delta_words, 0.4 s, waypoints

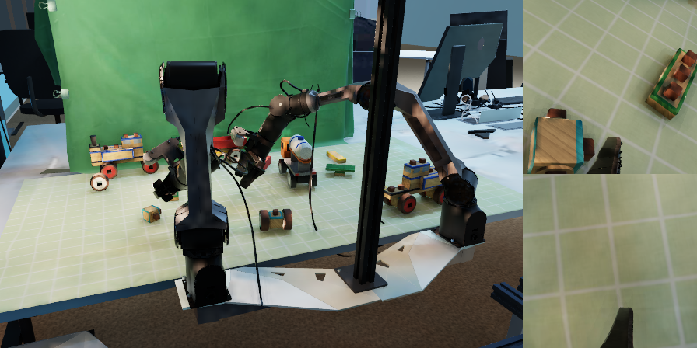R -53 431 1092, -51 85 -11, -22 -1 97, 72. L -218 401 980, -43 49 76, 71 -34 62, 71. Camera 499, 0 36 93, 100 0 0

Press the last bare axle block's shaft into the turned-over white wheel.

R left 2 up 17 near 1 tipleft 1 L left 17 down 32 near 21 tipnear 6 ccw 6 tipleft 10 open 1
